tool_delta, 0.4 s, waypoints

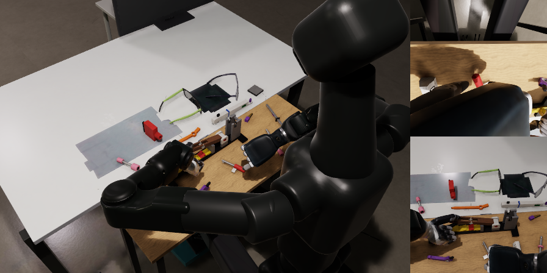R 142 1010 793, -24 97 7, -74 -14 -66, 29, tips -31 84 170, -32 135 177, -33 99 117, -52 101 114, -69 103 109. L -42 976 843, 31 25 92, -20 96 -19, 15, tips -7 92 172, -7 131 183, 6 98 122, 25 101 123, 44 103 122. Camera 1054, 0 74 68, 100 0 0

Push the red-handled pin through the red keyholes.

R494506509528469456506t500500500i500500500 L500500500500500500485t500500500i500500500
